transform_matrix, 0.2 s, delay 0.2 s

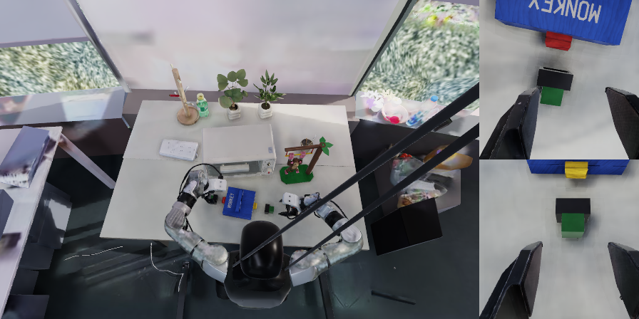R 262 -105 63, 6 71 -70, 99 -10 -2, 50. L 292 189 79, -7 -26 -96, -100 -4 9, 49. Camera -84 47 1137, 47 3 -88, 5 -100 -1
right matrix: 0.082 0.995 0.061 0.262 0.700 -0.101 0.707 -0.105 0.709 -0.015 -0.705 0.063; gripper: 0.050
left matrix: 0.063 -0.995 -0.073 0.292 -0.964 -0.042 -0.262 0.189 0.258 0.086 -0.962 0.079; gripper: 0.049

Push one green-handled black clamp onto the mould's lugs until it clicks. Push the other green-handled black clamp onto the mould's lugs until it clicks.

right matrix: 0.081 0.995 0.061 0.262 0.701 -0.100 0.706 -0.105 0.709 -0.015 -0.705 0.063
left matrix: -0.082 -0.995 -0.052 0.302 -0.961 0.093 -0.260 0.205 0.263 0.029 -0.964 0.080; gripper: 0.050
